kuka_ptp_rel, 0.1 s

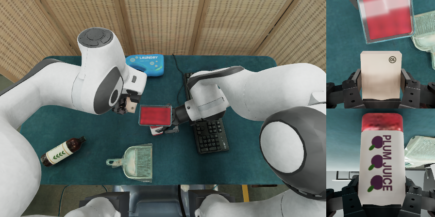R joints -20 22 27 -142 70 120 -22, 371 -4 95, -21 88 -42, -97 -23 0, 51. L joints -6 -18 -13 -142 -5 124 42, 406 106 260, -1 1 -100, -98 22 2, 50. Camera 142 -23 861, 37 -1 -93, -2 -100 0

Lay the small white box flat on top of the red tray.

R: GRIP(11.6)
L: PTP_REL {A1 -0.51, A2 0.23, A3 -0.93, A4 0.23, A5 -0.36, A6 0.02, A7 -1.84}
L: GRIP(50.5)
